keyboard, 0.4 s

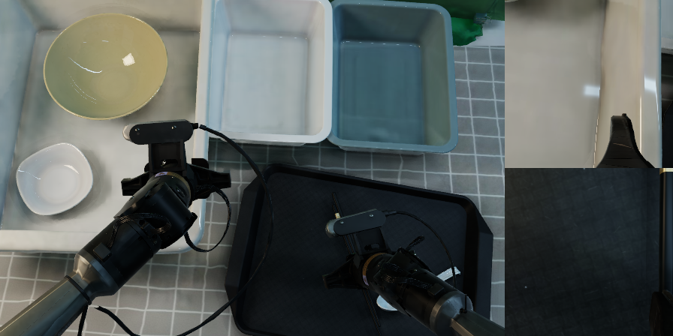R 174 976 223, -8 95 29, 96 -1 28, 10. L -100 810 325, 0 82 57, 100 -5 6, 33. Camera 1015, 0 93 38, 100 0 0

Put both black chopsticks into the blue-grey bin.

R> a2 r54 s2 x10 L> z2
